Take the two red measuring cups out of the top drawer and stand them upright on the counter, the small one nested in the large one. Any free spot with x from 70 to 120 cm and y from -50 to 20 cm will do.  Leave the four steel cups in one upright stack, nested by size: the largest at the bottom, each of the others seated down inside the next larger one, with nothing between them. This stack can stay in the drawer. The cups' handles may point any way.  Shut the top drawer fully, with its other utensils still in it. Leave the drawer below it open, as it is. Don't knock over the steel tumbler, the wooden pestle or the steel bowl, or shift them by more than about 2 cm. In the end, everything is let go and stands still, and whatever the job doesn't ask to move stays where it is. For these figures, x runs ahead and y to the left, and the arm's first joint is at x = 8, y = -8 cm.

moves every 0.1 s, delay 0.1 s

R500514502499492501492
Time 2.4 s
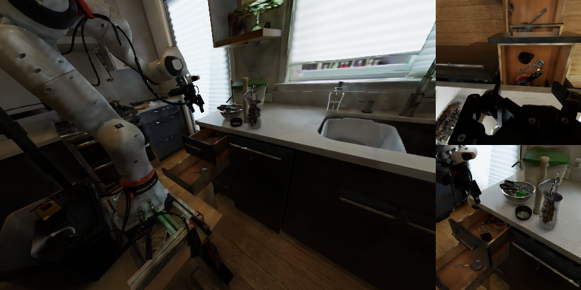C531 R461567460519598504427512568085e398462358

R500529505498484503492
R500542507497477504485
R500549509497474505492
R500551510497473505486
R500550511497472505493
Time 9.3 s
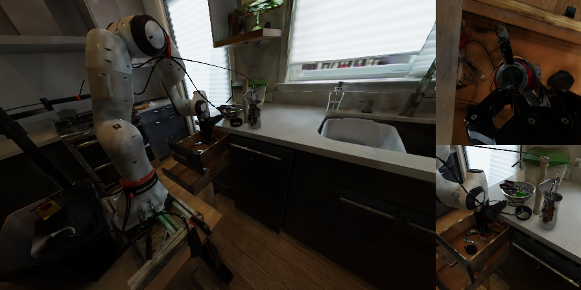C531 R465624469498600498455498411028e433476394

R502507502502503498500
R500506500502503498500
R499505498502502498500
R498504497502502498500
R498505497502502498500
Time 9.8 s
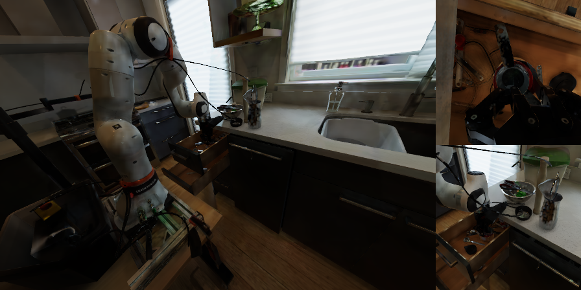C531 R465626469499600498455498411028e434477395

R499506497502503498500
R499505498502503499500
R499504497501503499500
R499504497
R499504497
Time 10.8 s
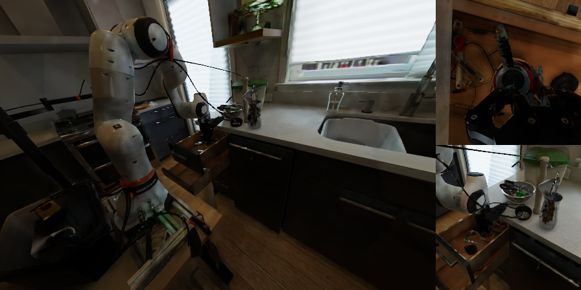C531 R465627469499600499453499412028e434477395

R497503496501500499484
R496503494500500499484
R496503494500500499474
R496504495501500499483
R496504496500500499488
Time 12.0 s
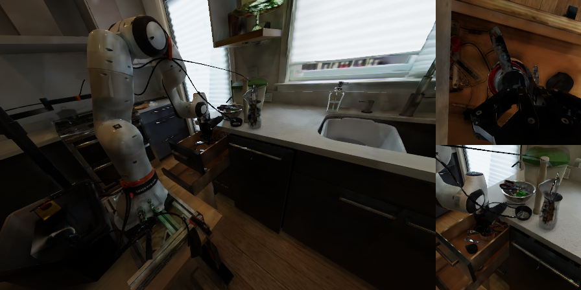C531 R465624468500600499453499412008e432475393

R496439496
R497454495
R496473494
R495486493
R495492494
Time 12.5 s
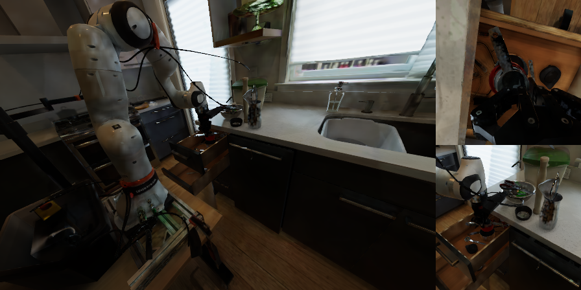C531 R465611469501600499453500412008e426470387

R496491496
R497490497
R498490498
R498493498
R499496499
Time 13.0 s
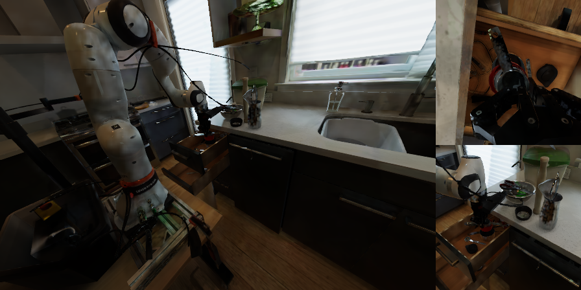C531 R464609468500600500453500412008e425469385

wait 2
R501503501
R501503501
R501502502
R501502502
R501502502
R501502502
R501502502
R501502502
R501502502
R501502502
R501501502
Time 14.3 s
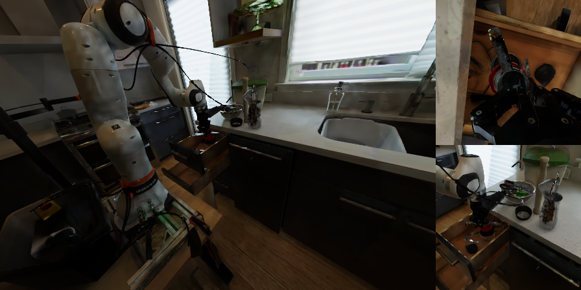C531 R464608467500600499453499412008e424469384

R501501503
R501500503
R501500502
hold
hold
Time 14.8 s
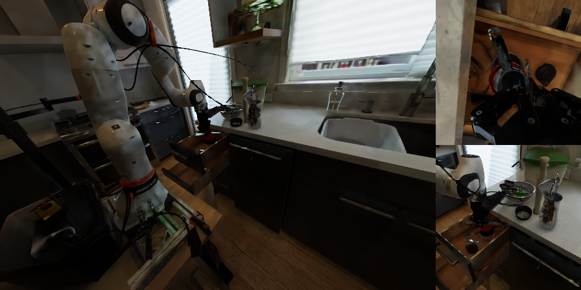C531 R464609467499600500453499412008e423468384

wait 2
R504479492
R507457484
R515441471
R521431459
R524441453
R525457451
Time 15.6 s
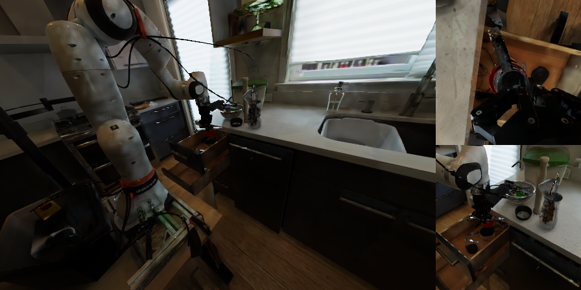C531 R472593462499600501453500412008e418466377

R523472451
R513486462
R513492464
R516494464
R521493459
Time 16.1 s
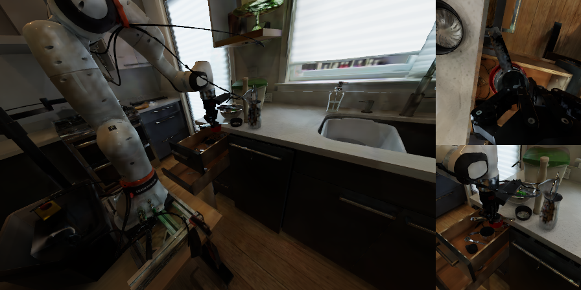C531 R481587450500600500453500412008e413463370

R515493466
R517492465
R517492465
R521491461
R514492467
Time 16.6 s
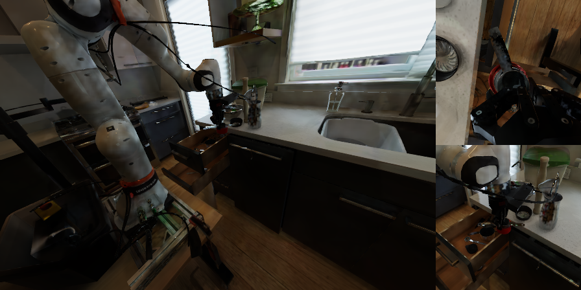C531 R492587439500600500453500412008e414463368

R516492466
R517492465
R522491462
R516491469
R518491468
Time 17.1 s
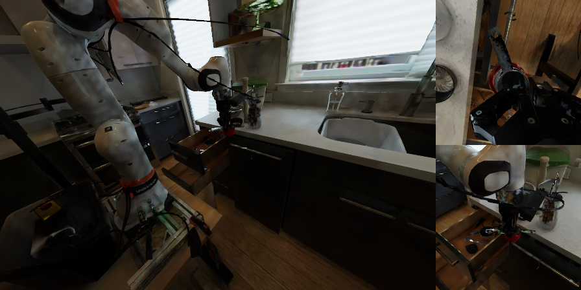C531 R502586427500600501453501412008e415463366

R520491468
R525491464
R519492471
R522493470
R524495470
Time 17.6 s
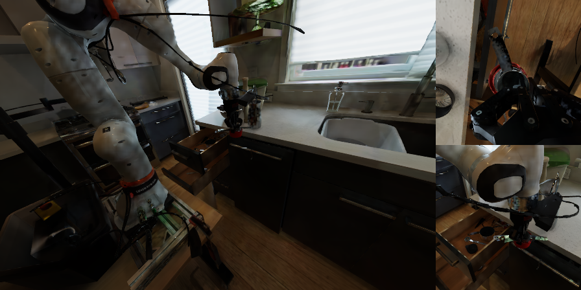C531 R510584417501600502452502412008e417463365

R530496467
R524497473
R527498474
R530498475
R535497473
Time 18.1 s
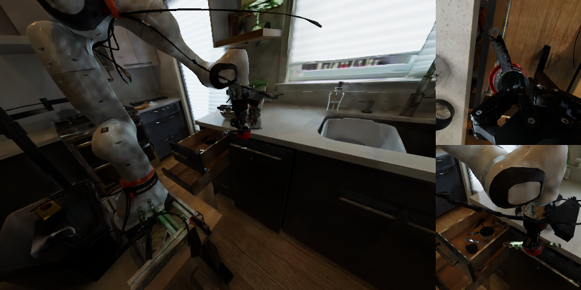C531 R520583408501600502452502412008e421464365

R528498478
R532499481
R535499484
R541498485
R532499488
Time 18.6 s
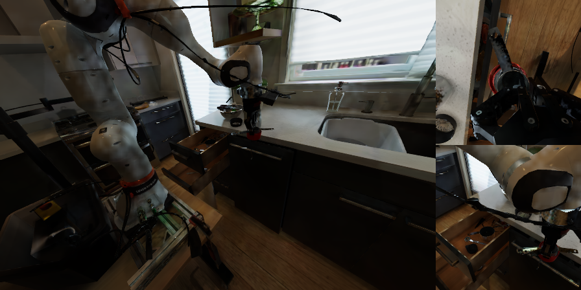C531 R533582401502600501453502412008e428466367

R535500493
R538500498
R544499501
R535500502
R536501507
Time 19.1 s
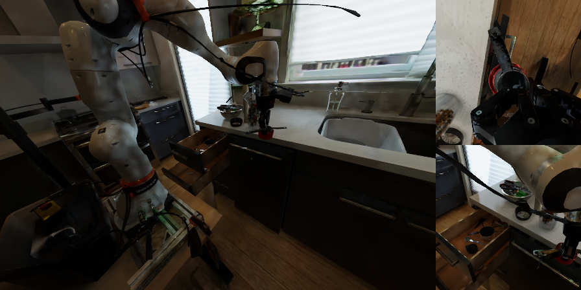C531 R547581399502600500453501412008e438470370

R538501511
R542501516
R533501513
R534502516
R536502519
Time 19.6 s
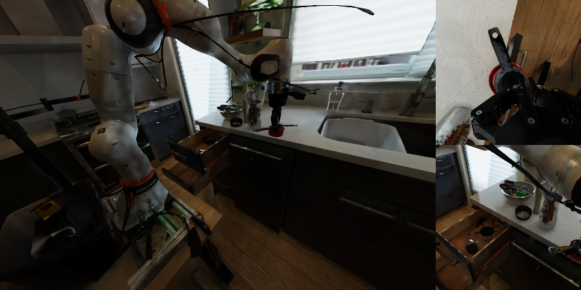C531 R560582403502600499453500412008e449477374

R540501524
R531501520
R533502522
R535502523501501503492
R540501526501502502492
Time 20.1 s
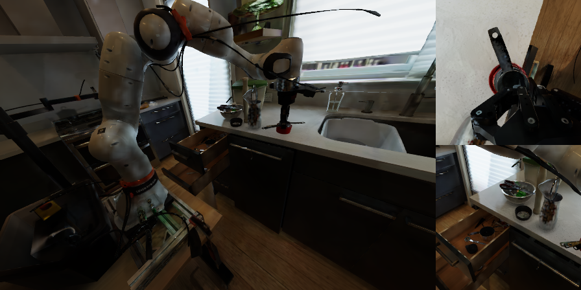C531 R572582409502600499455500411008e459486378

R532501521501502502492
R531504520501503502492
R529506519501503503492
R528506518501503503492
R525506517501503502492
